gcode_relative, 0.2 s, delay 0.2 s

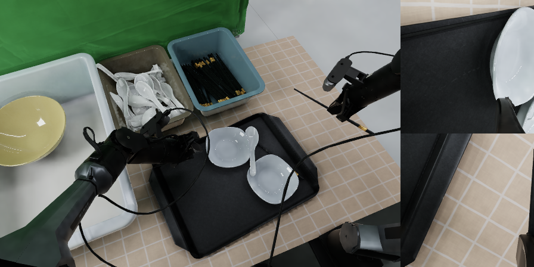R 297 -416 134, 25 11 -96, 51 -86 3, 5. L 328 -34 97, 7 -67 -74, -4 -75 67, 26. Camera 85 38 676, 44 -16 -89, -35 -94 0

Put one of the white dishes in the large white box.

T1 G91 G1 X19.8 Y11.9 Z6.8 A-0.1 B-0.5 C-0.1 S0.0
T2 G91 G1 X1.3 Y-11.0 Z-16.1 A0.0 B0.0 C0.0 S24.9
